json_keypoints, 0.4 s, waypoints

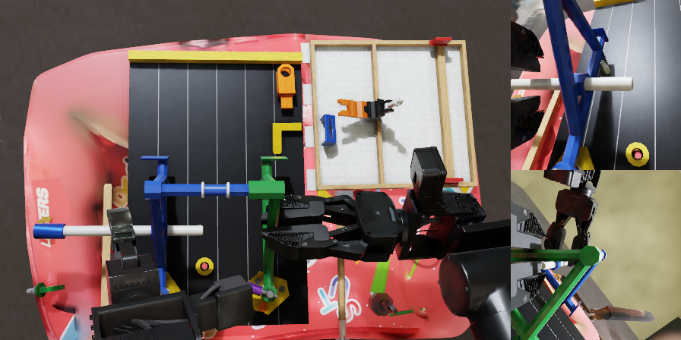R 328 -73 132, 1 100 0, 79 -1 -61, 14. L 320 131 101, 51 27 -82, -85 0 -53, 29. Camera 301 7 858, 14 -8 -99, -1 -100 8
{"right": {"points": [326.5, -193.0, 132.3, 314.4, -72.8, 142.2, 341.3, -73.2, 121.5]}, "left": {"points": [259.0, 99.4, 199.1, 299.6, 131.3, 88.0, 340.9, 131.3, 113.9]}}

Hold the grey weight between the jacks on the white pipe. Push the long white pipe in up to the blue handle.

{"right": {"points": [323.7, -205.1, 132.0, 304.7, -84.8, 143.0, 341.8, -85.4, 115.2]}, "left": {"points": [254.2, 126.7, 228.8, 282.6, 141.5, 110.0, 331.3, 143.4, 134.4]}}
